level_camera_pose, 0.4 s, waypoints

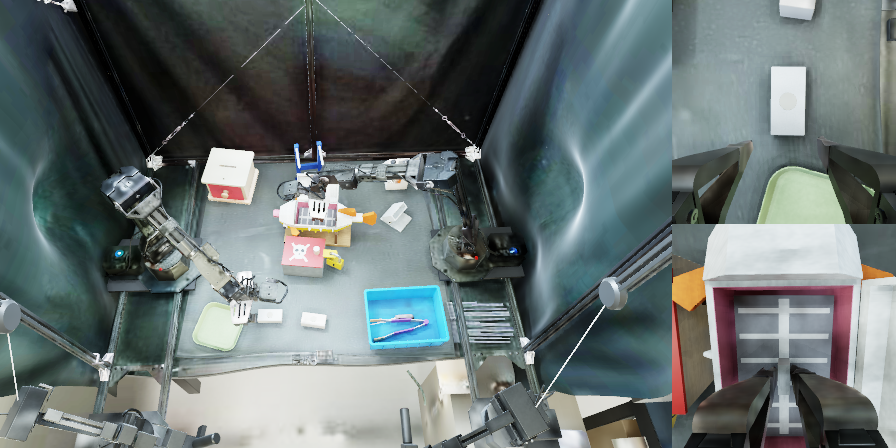R -48 1254 814, -17 98 1, 7 0 100, 9. L -223 1284 502, 29 96 2, 1 2 -100, 56. Camera 1340, 1 85 53, 100 -1 0
R488814453483598501507500600009 L444821376529596502501502400056

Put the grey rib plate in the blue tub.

R488807453483598501507500600000 L445820375530595501501501400056
